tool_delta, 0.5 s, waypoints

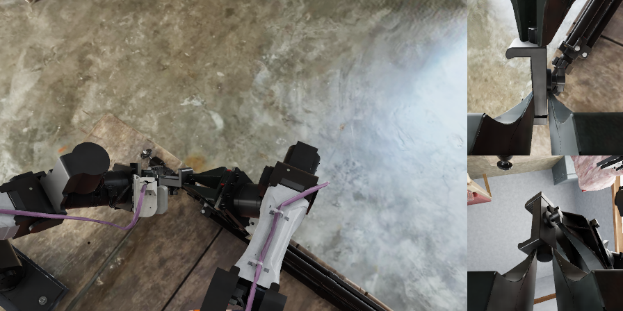R -70 981 265, -79 57 23, -38 -16 -91, 16. L -131 1008 278, 83 51 21, 0 38 -92, 13. Camera 1143, 0 95 31, 100 0 0

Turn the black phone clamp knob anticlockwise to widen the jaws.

R493498497501502365484 L502502499499501500487
